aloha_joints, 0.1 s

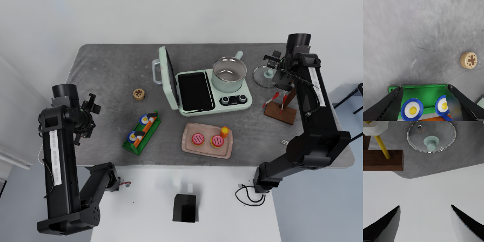R joints -7 83 85 -43 12 -166, 412 -388 270, 66 -33 -68, 45 89 0, 54. L joints 13 47 64 -75 3 -59, 182 339 221, 49 10 -87, 84 -32 44, 46. Camera -177 5 860, 49 2 -87, 2 -100 -1
[0.233, 0.822, 1.111, -1.302, 0.055, -1.030, 0.52, -0.119, 1.455, 1.488, -0.759, 0.211, -2.889, 0.62]

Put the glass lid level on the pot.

[0.233, 0.822, 1.111, -1.302, 0.055, -1.030, 0.52, -0.109, 1.691, 1.753, -0.833, 0.202, -2.881, 0.62]
